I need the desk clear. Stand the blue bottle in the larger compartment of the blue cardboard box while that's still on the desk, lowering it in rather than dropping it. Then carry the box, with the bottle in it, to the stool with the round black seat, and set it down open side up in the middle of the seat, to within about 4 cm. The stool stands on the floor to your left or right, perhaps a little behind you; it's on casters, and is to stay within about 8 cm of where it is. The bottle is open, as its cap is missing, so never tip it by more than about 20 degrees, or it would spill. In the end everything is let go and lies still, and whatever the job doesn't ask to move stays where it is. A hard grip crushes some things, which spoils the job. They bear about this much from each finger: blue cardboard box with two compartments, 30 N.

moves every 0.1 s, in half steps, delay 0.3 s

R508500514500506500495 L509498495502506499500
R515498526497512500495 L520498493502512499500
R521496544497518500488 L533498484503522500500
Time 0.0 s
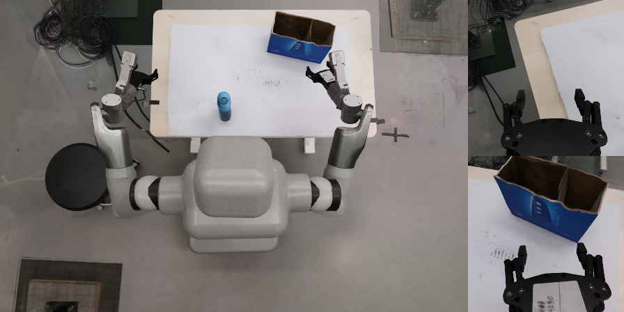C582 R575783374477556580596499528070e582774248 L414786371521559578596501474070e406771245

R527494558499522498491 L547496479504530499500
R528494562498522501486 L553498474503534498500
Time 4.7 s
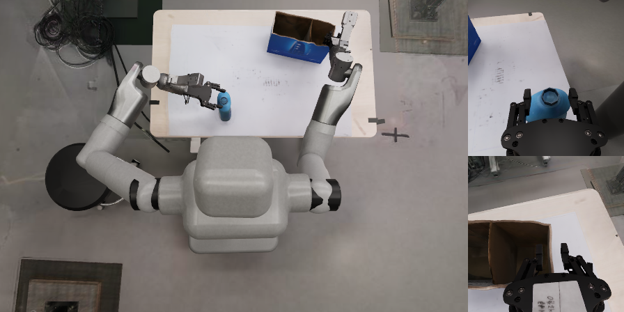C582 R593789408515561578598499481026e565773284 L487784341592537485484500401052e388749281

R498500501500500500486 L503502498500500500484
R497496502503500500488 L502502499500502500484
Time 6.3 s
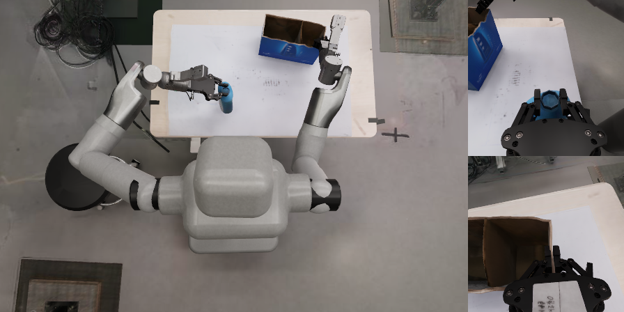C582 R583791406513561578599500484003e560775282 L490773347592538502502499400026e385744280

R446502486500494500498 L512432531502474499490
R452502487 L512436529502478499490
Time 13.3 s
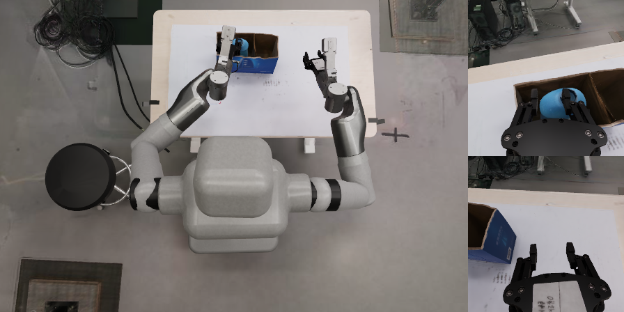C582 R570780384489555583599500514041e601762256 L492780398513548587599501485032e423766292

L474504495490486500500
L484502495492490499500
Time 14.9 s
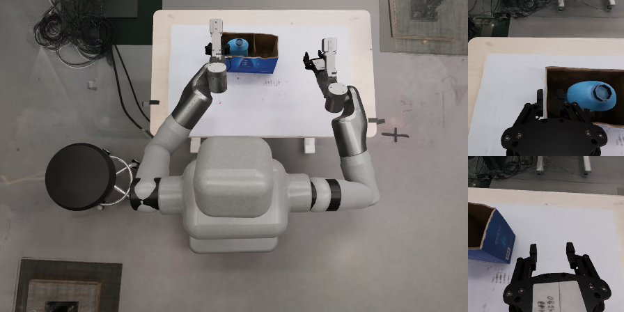C582 R570780384489555583599499514041e603760256 L480781396496561579600500505019e433770290

L491556512
L493546510501502502500
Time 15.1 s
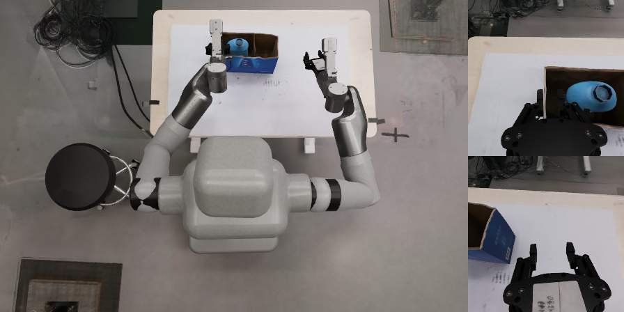C582 R570780384489555583599499514041e603760256 L480783397497561579600500504019e432770290

L495534506
L495518504500502503494
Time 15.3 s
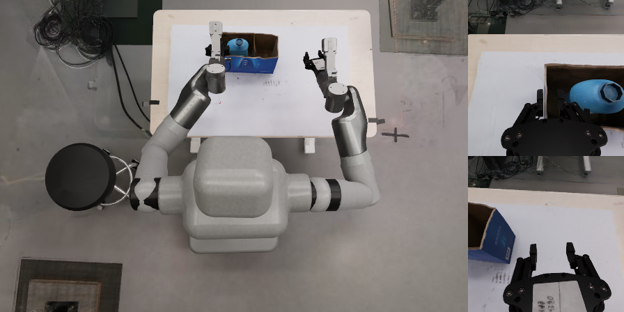C582 R570780384489555583599499514041e603760256 L480789398498562579600500503019e430770289

L498506501498500501494
L501500502500500500490
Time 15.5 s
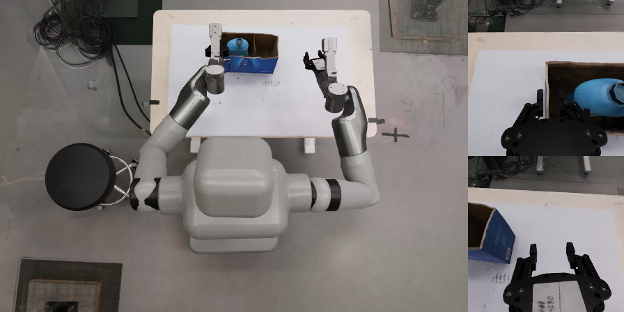C582 R570780384489555583599499514041e603760256 L479793399498561579600500502019e429770289

L501498502500500500492
L501498502500500500495
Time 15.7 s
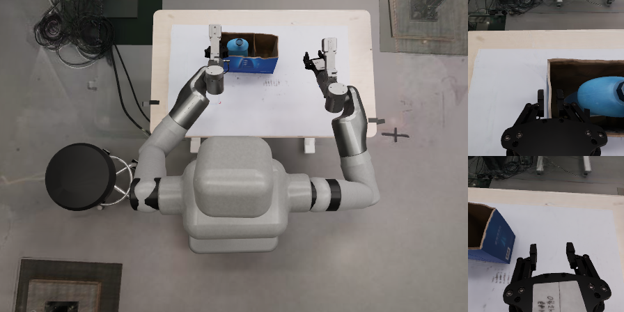C582 R570780384489555583599499514041e603760256 L479794399498562579600500502016e429770289

hold
hold
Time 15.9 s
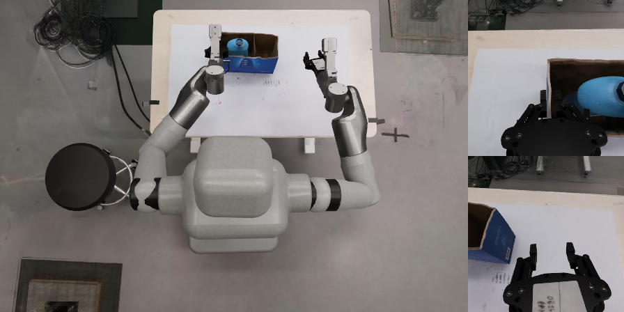C582 R570780384489555583599499514041e603760256 L479794399498562579600501502008e429769289

hold
hold
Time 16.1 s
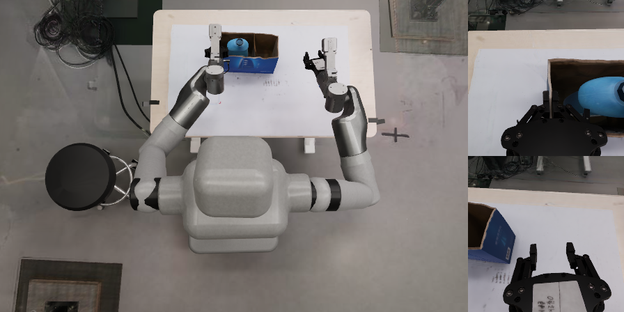C582 R570780384489555583599499514041e603760256 L479794399498562578600501502004e429769289

L500492500500500500496
L500486500
L500474500
L501464502502500499504
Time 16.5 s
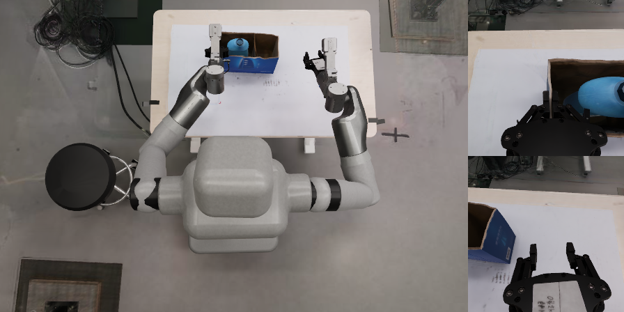C582 R570780384489555583599499514041e603760256 L479794399498562578600501502004e429769289

L501458502
L501456502
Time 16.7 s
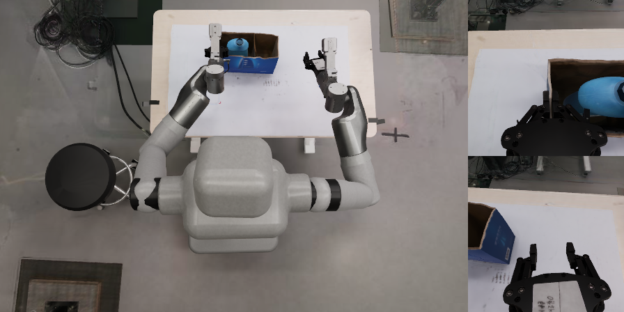C582 R570780384489555583599499514041e603760256 L479793399498562578600501502003e429769290

L502472503
L502486503e509504495
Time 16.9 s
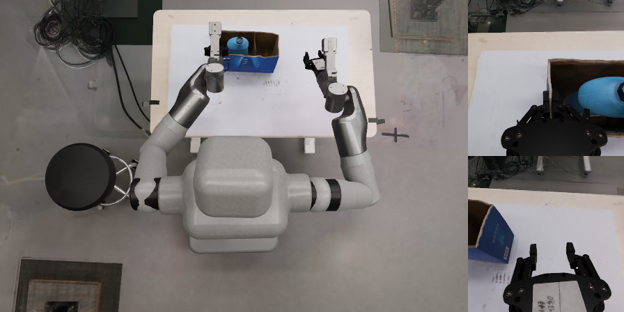C582 R570780384489555583599499514041e603760256 L479790399498562578600501502003e430769290

Le508506494
hold
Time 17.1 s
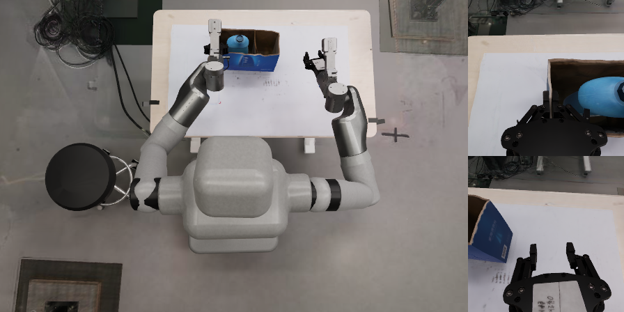C582 R570780384489555583599499514041e603760256 L479786399498562578600501502003e430769291

hold
hold
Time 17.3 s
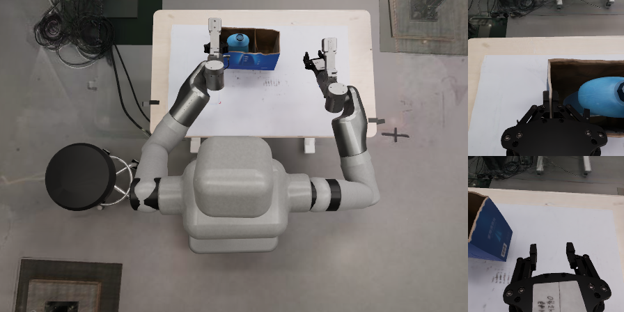C582 R570780384489555583599499514041e603760256 L479786399498562578600501502003e431769291

L484498499
L468500497502496499500
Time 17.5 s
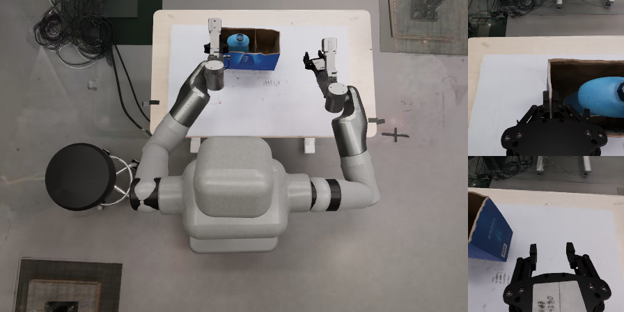C582 R570780384489555583599499514041e603760256 L479786399498562578600501502003e431769290

L445502494500490500500
L434502493500488500500
L425500492500488500500
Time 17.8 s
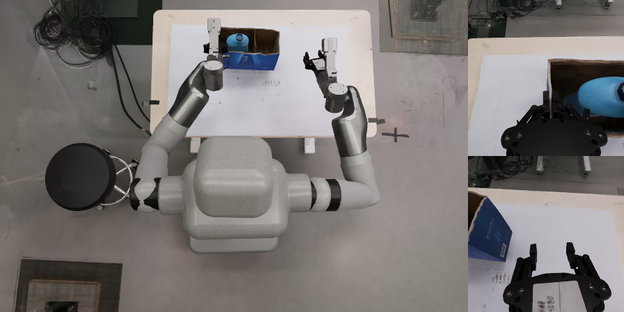C582 R570780384489555583599499514041e603760256 L477785399498562579600500502003e430769290

L423500489500488500500e484512469
L430500488500488500500e492512471
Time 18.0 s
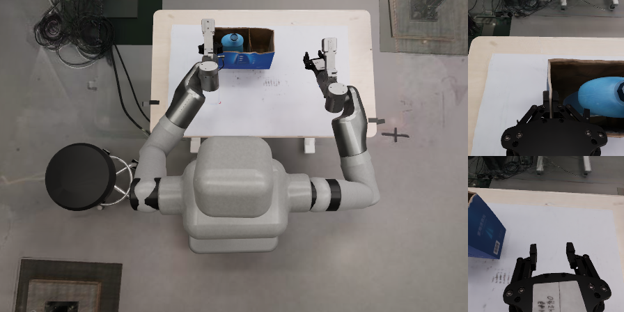C582 R570780384489555583599499514041e603760256 L472785398495562579600500506003e428770288

L432504487500488500500
L428502485498488501500
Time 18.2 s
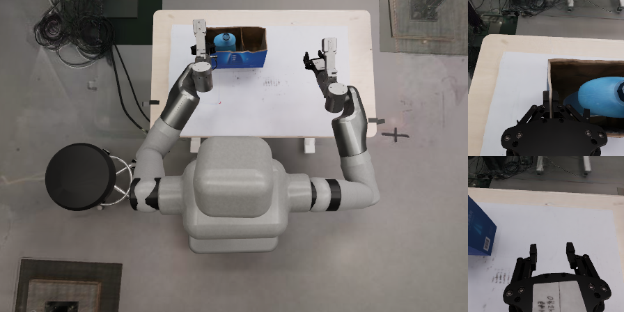C582 R570780384489555583599499514041e603760256 L464785398492561579600500510003e426771286

L425502485498488501500
L428500482500488500500
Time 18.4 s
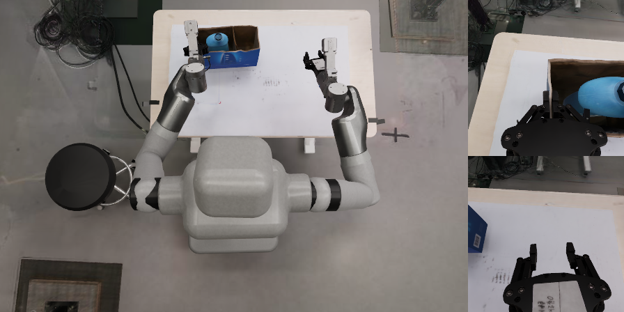C582 R570780384489555583599499514041e603760256 L458785396489561578599500514003e424772283

L426502479500486500500e490510467
L427500478500486500500e494510466
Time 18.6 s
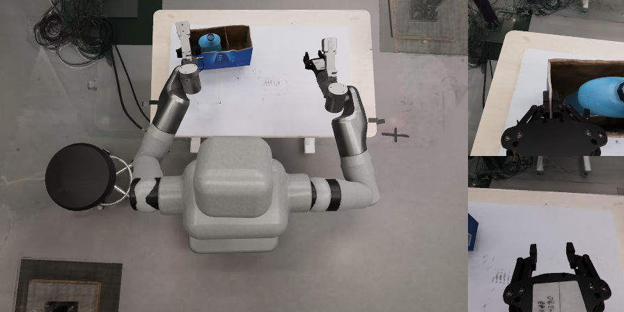C582 R570780384489555583599499514041e603760256 L450785395485562577598501518003e422772280

L430502475500488500500
L429502474500488500500
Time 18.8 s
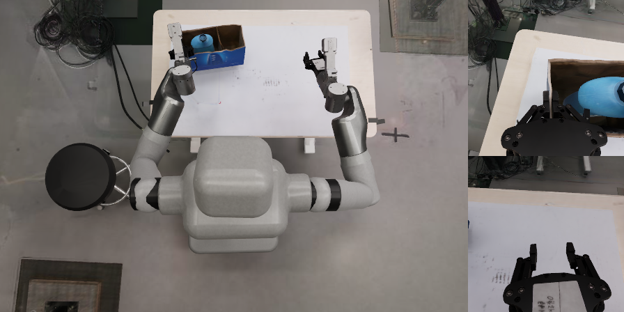C582 R570780384489555583599499514041e603760256 L443785393482561577597501522003e420773278

L429502474500486500500
L431500473500486500500
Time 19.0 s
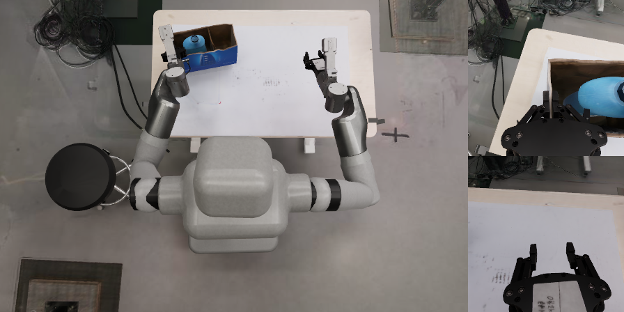C582 R570780384489555583599499514041e603760256 L436785391478561576596501527003e419773275

L431500470500486500500
L432502467500486500500e499506466
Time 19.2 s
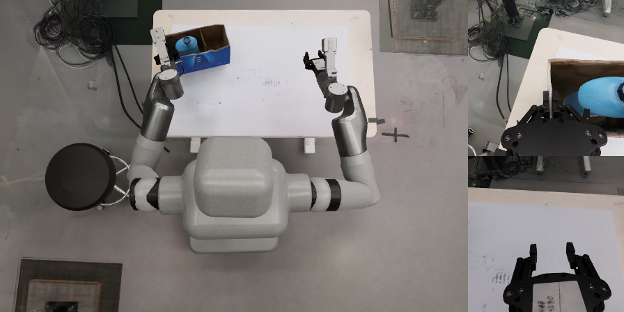C582 R570780384489555583599499514041e603760256 L429785389475561575595501531003e417774272

L433502466500486500500e500508464
L433502463499486498500
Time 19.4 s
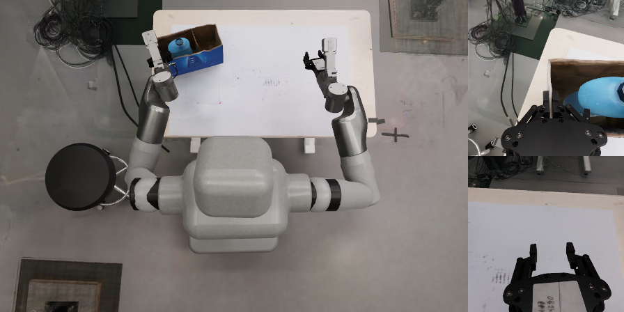C582 R570780384489555583599499514041e603760256 L422785386472561574594500535003e415774269

L435502464500488500500
L432500461498486501500
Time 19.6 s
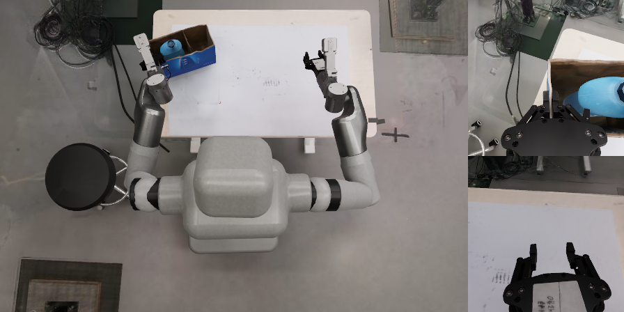C582 R570780384489555583599499514041e603760256 L415785383468561572592501540003e415774265

L435502459498486501500
L437500460500486500500
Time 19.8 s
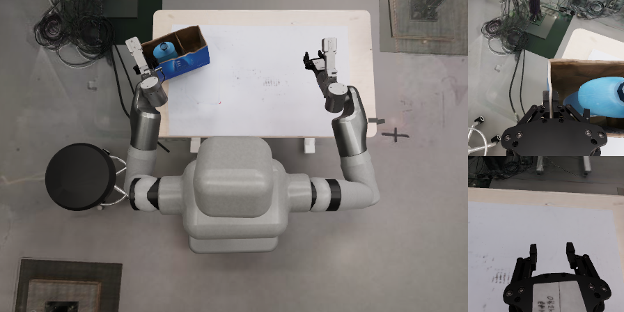C582 R570780384489555583599499514041e603760256 L409785379465561571590500544003e414774262

L437502458500486500500e503502465
L439500456500486500500e507504467
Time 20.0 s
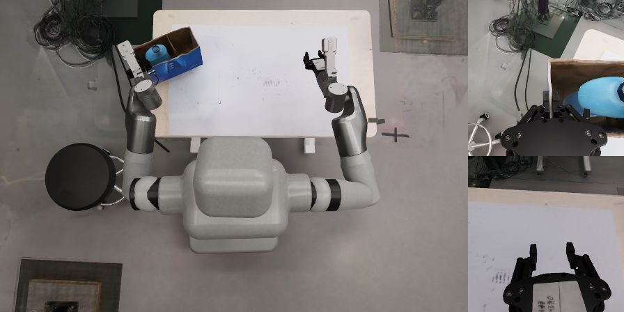C582 R570780384489555583599499514041e603760256 L402785375462562569588501548003e413774259

L440502455500486500500
L442502454500486500500
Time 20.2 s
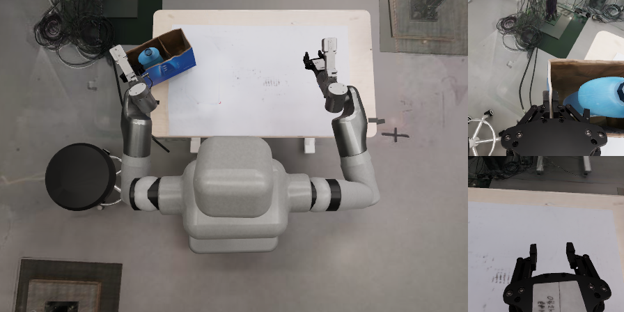C582 R570780384489555583599499514041e603760256 L396785372458561567585501553003e412774255

L441502452500484500500
L443500453500484500500
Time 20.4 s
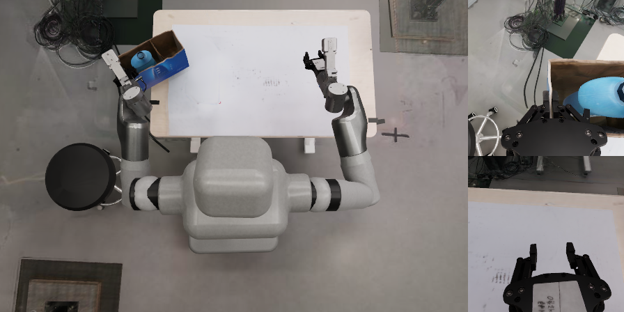C582 R570780384489555583599499514041e603760256 L390785367455561565582501557003e413774252

L444500450500486500500
L442500448500486500500
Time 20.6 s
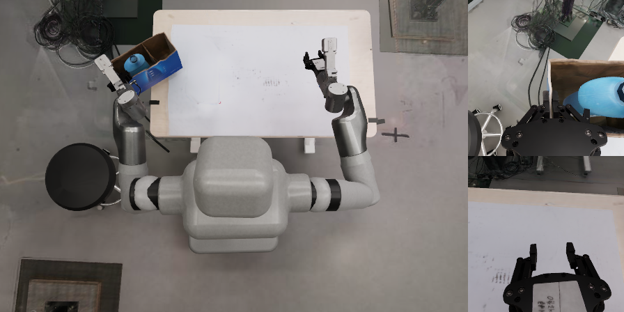C582 R570780384489555583599499514041e603760256 L384785363452561563579500561003e412774248

L442500448498484501500e509500473
L447500448500484500500e513502475
